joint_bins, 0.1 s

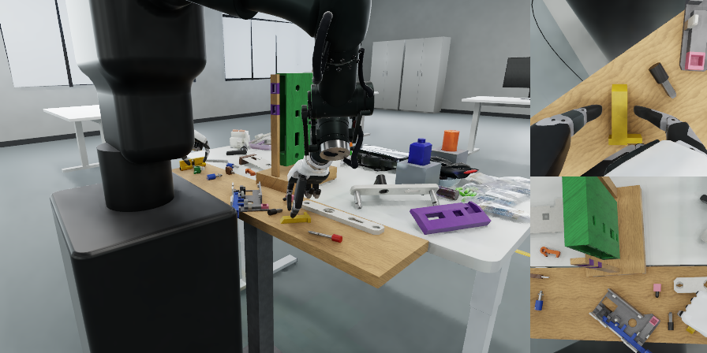R joints 38 -46 -2 86 -120 -12 16, 242 -201 31, -22 12 -97, 48 88 0, 33, tips -3 109 204, -4 163 211, -13 120 143, -34 125 145, -52 130 146. L joints -31 64 13 -107 101 34 33, 242 315 46, 0 -25 -97, 100 -4 1, 49, tips 10 100 208, 12 169 214, 20 120 144, 41 126 145, 59 131 145. Camera -231 -769 348, 55 78 -30, 81 -58 -1

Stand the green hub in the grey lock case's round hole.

128 128 128 128 128 128 128 95 128 128 128 128 128 128 128 128 128 128 128 128 128 128 128 129 128 127 128 128 128 128 110 128 128 128 128 128 128 128 128 128 128 128 128 128 128 128
